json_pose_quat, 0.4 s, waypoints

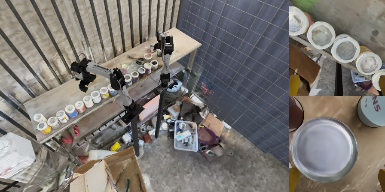R 291 -493 668, 14 -31 -94, -86 -50 4, 94. L 331 352 803, 14 6 -99, 40 -92 0, 93. Camera -551 646 1816, 40 -42 -81, -72 -69 0
{"right": {"position": [0.291, -0.493, 0.668], "rotation": [0.102, 0.855, -0.489, 0.139], "gripper": 0.094}, "left": {"position": [0.331, 0.352, 0.803], "rotation": [0.016, -0.976, -0.202, -0.074], "gripper": 0.093}}

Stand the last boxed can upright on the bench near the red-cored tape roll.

{"right": {"position": [0.294, -0.478, 0.761], "rotation": [0.105, 0.851, -0.482, 0.180]}, "left": {"position": [0.331, 0.351, 0.803], "rotation": [0.016, -0.976, -0.202, -0.075], "gripper": 0.094}}
